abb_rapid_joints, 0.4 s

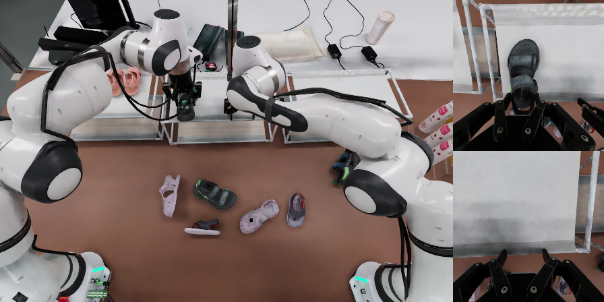R joints 38 46 3 -60 -1 105 38, 575 -36 194, -1 -1 -100, 6 -100 1, 85. L joints -35 31 7 -79 -6 106 -30, 604 188 245, -6 0 -100, 6 -100 -1, 59. Camera 6 6 1012, 46 2 -89, 3 -100 0
T_ROB_R: MoveAbsJ [37.8,46.2,2.7,-60.0,-0.9,104.7,37.9], vmax, fine, tool0;
T_ROB_R: g_MoveTo 85.4;
T_ROB_L: MoveAbsJ [-35.4,30.6,6.8,-79.4,-5.8,106.0,-29.9], vmax, fine, tool0;
T_ROB_L: g_MoveTo 58.7;

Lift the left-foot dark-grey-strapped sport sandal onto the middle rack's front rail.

T_ROB_R: MoveAbsJ [37.8,45.8,2.7,-63.2,-0.9,108.1,37.5], vmax, fine, tool0;
T_ROB_R: g_MoveTo 85.3;
T_ROB_L: MoveAbsJ [-37.3,26.2,7.1,-87.8,-4.3,113.1,-32.0], vmax, fine, tool0;
T_ROB_L: g_MoveTo 85.6;
